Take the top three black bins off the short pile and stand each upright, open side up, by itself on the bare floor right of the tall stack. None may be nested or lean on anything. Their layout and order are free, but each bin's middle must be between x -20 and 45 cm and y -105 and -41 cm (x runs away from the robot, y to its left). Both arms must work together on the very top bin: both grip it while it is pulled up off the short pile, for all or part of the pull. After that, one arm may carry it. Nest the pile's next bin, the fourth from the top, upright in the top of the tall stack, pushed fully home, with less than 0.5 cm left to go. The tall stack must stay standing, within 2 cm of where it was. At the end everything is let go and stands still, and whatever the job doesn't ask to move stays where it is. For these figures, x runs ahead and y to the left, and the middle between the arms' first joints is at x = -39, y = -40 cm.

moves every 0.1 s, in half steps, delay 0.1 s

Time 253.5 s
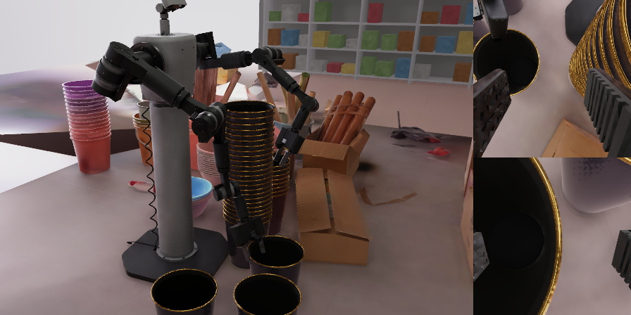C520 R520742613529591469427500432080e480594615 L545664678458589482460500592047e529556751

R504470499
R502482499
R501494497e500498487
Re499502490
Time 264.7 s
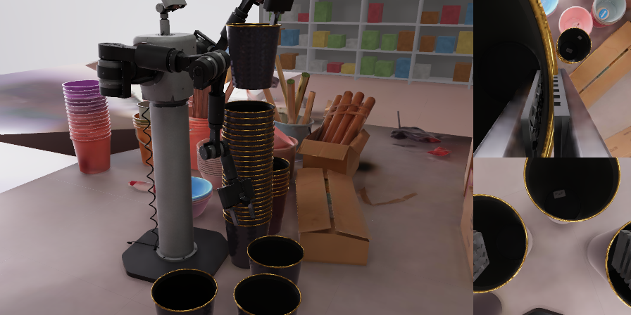C520 R508695600528591469426500432080e482546599 L537523739480595525578500562007e511480792

L488500483e494502483
L499500496
hold
hold
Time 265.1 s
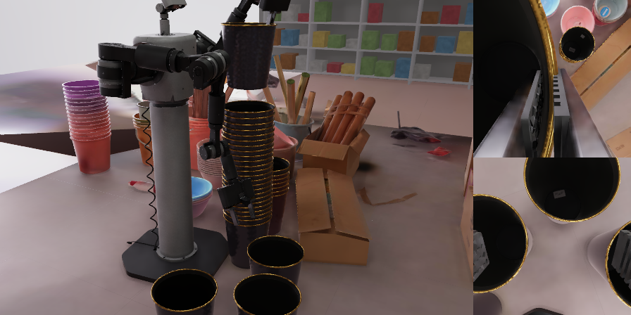C520 R508695600528591469426500432080e482546599 L534522735480595525580501560007e510481787

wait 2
L504516492501504497494e502504495
L517554475501520497494e511516483
L526600455504542499494e522532467
L529640439504556499494e530548453
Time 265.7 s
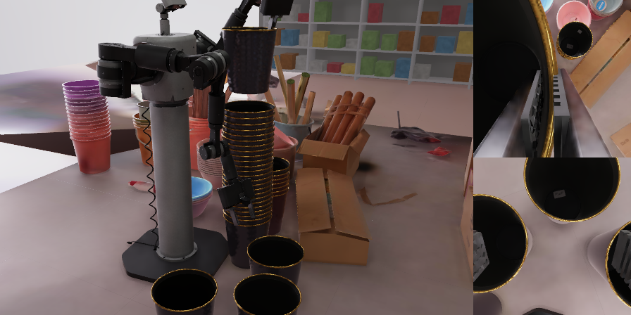C520 R508695600528591469426500432080e482546599 L538533730486595529588499547007e512484784

L522668426504570501494e536560447
L511674424505580502494e535566445
L496668423501580504494e532566446
L485648429499572504494e526562455
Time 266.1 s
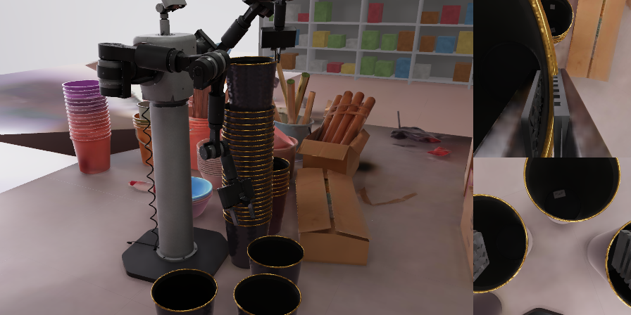C520 R508695600528591469426500432080e482546599 L542564716503595532600498499007e518494775

L477614442500558506494e518552462
L481570464499536504494e510534475
L491530486501514502494e505514490
L497506499
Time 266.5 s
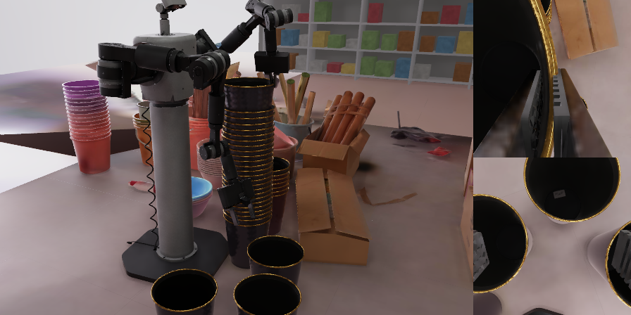C520 R508695600528591469426500432080e482546599 L539584706511595529593500463007e521503769

hold
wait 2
L500512500
L500524500
L501528502
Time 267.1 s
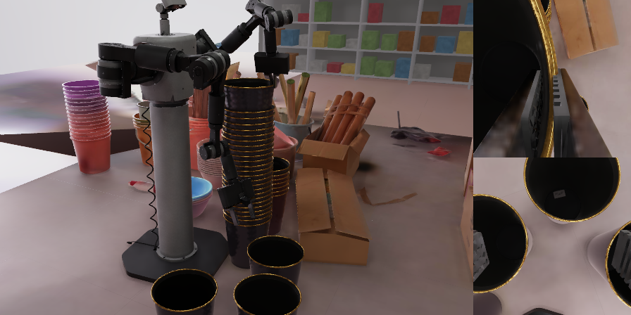C520 R508695600528591469426500432080e482546599 L539585706512595529593500462007e522504769

L500528500
L500528500
L500530500
L501530502
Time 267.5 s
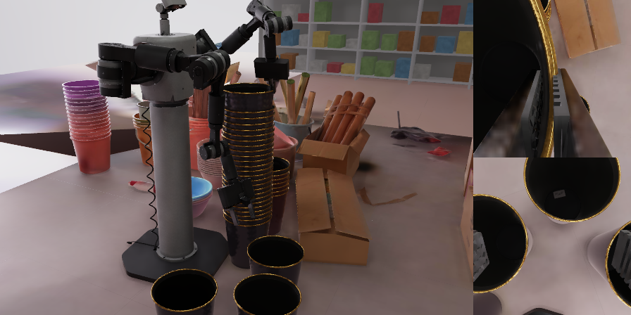C520 R508695600528591469426500432080e482546599 L539592706512595529593500463007e523506768

L499516503
L498516501e513518500
L500526500e515522499
L497530499
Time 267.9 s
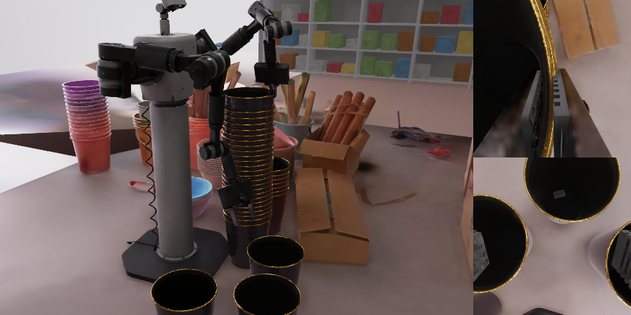C520 R508695600528591469426500432080e482546599 L539596706512595530593500462007e525509768

L498528501
L500530500
L500530500
L499528503
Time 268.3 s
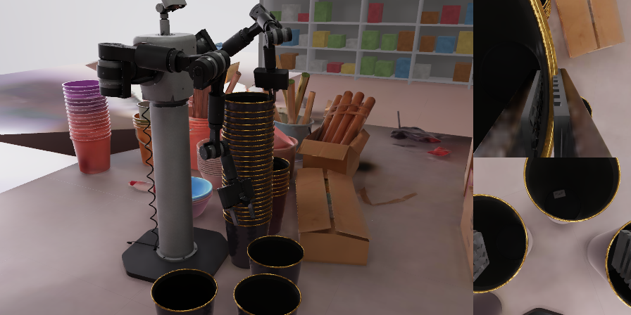C520 R508695600528591469426500432080e482546599 L539602706512595529593500463007e526512767

L499524503
L500512500501498502540
L500504500501498502540
L500502500500500500540
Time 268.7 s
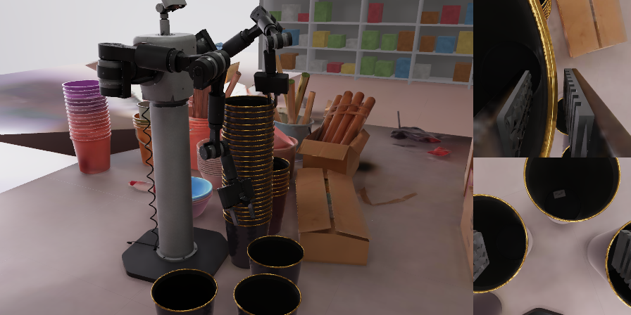C520 R508695600528591469426500432080e482546599 L539606706511595529593501463040e527514767

L500500500500500500539
L500500500500500500524
L500500500500500500506
hold
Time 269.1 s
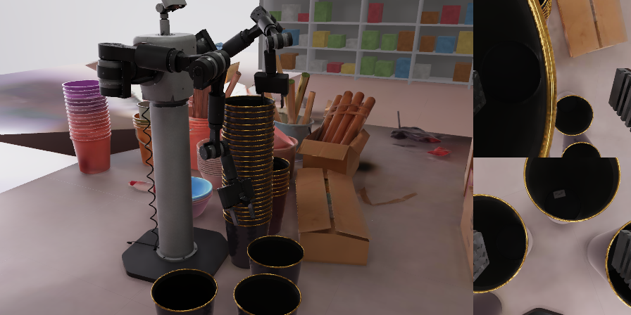C520 R508695600528591469426500432080e482546599 L539606706511595529593501463079e527514767

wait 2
L500488500
L500476500
L502470499
L500470500
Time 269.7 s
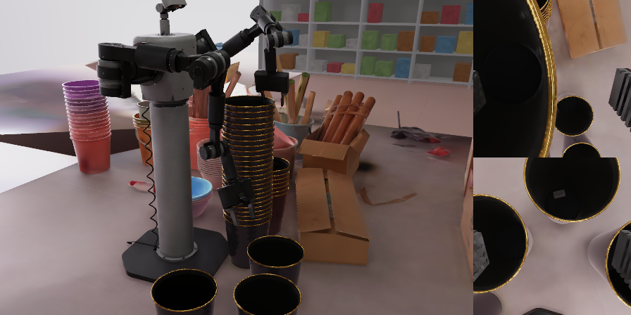C520 R508695600528591469426500432080e482546599 L539602706511595530593501463079e527513767

L499472498e502498506
L501472497e502498506
L499472496
L500472500
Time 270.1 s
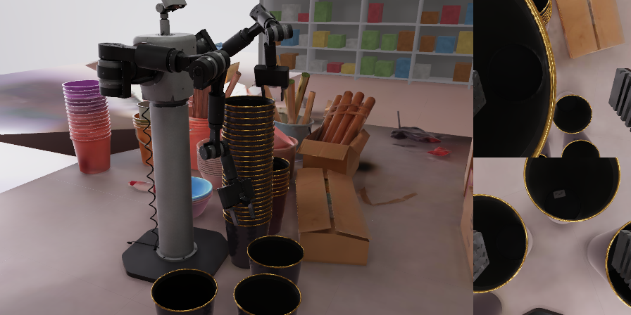C520 R508695600528591469426500432080e482546599 L539597706511595530593501463079e526511768

L500482500
L500494500
hold
hold
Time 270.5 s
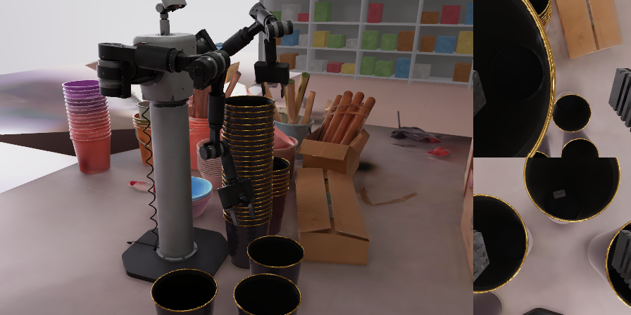C520 R508695600528591469426500432080e482546599 L539594706511595530593501463079e526509770

hold
L525472527e508484527
L575408590e518452587
L600364636e520432633
L578386617e512444617
L534450554e504476554
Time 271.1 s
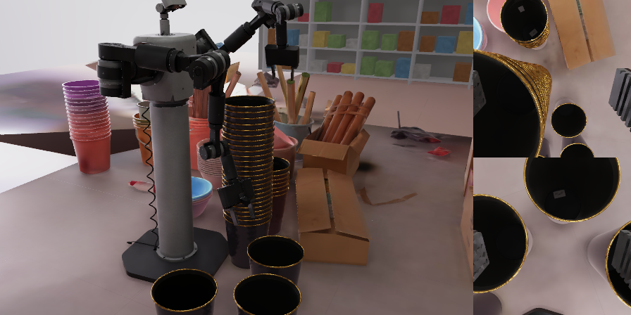C520 R508695600528591469426500432080e482546599 L555573727511595530593501462079e529501785

L508488512
hold
hold
hold
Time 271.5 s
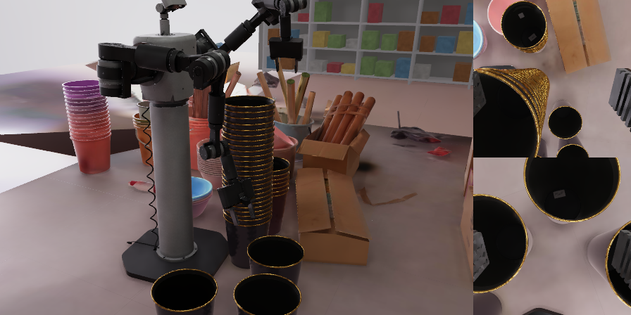C520 R508695600528591469426500432080e482546599 L556571729511595529593501463079e529499791

hold
hold
hold
hold
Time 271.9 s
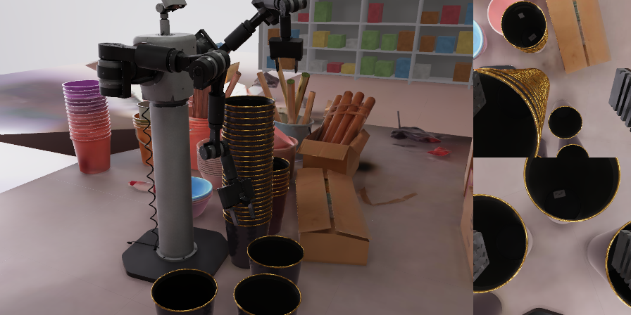C520 R508695600528591469426500432080e482546599 L556571729511595529593501463079e529499791

hold
hold
hold
hold
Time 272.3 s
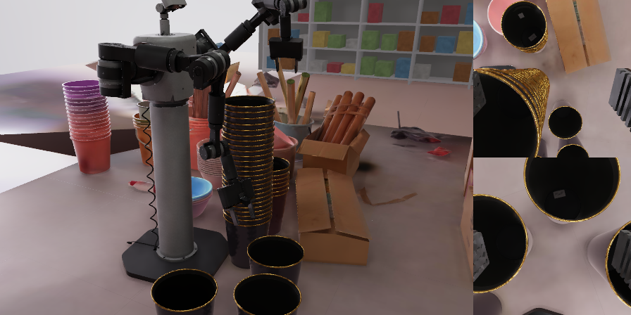C520 R508695600528591469426500432080e482546599 L556571729511595529593501463079e529499791

hold
hold
hold
hold
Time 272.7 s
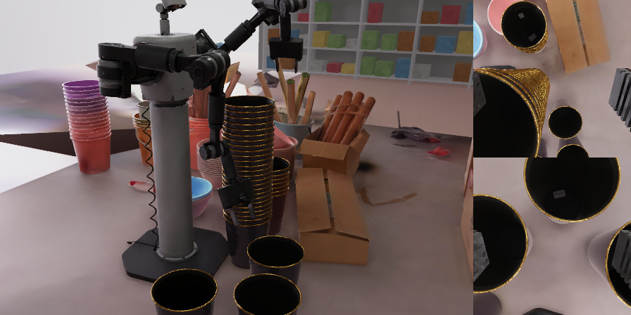C520 R508695600528591469426500432080e482546599 L556571729511595529593501463079e529499791

done
